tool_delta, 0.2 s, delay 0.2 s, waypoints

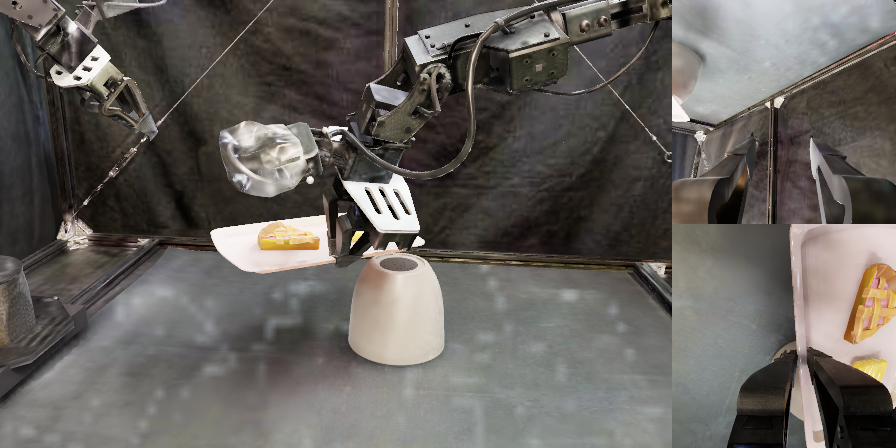R 3 221 576, -33 87 36, -28 -45 85, 5. L -253 122 778, 56 71 42, -60 0 80, 39. Camera 392, 0 31 95, 100 0 0

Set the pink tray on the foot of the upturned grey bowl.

R426505498500494505495 L499499500499501501501
